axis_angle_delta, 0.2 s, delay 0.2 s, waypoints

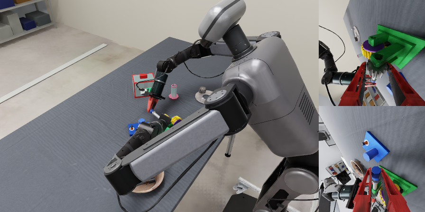R 431 5 95, -5 67 -74, -22 -73 -64, 19. L 308 56 96, 12 -83 -55, 16 56 -81, 42. Camera -140 808 906, 42 -66 -63, -84 -54 0

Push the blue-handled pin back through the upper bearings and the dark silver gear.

right position: -0.9 0.3 0.0; rotation: 0.18 0.98 0.00 1.1; gripper: 0.0
left position: -0.2 -0.2 -0.3; rotation: 0.78 0.10 -0.61 0.7; gripper: 0.0
